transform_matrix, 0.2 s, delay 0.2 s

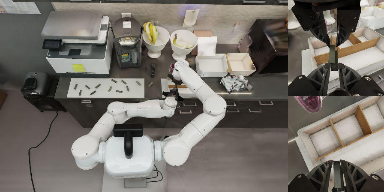R 525 -322 96, 23 -11 -97, -43 -90 0, 12. L 467 -303 88, 78 -33 -54, -39 -92 0, 14. Camera -158 -44 1167, 48 -3 -88, -3 -100 2
right matrix: 0.873 -0.428 0.233 0.525 -0.414 -0.904 -0.109 -0.322 0.257 -0.001 -0.966 0.096; gripper: 0.012
left matrix: 0.496 -0.386 0.778 0.467 -0.207 -0.923 -0.325 -0.303 0.844 0.000 -0.537 0.088; gripper: 0.014

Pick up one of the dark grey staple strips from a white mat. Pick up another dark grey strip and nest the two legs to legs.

right matrix: 0.874 -0.427 0.233 0.525 -0.413 -0.904 -0.108 -0.322 0.257 -0.001 -0.967 0.096; gripper: 0.008
left matrix: 0.497 -0.385 0.778 0.473 -0.208 -0.923 -0.324 -0.303 0.843 -0.001 -0.538 0.089; gripper: 0.009
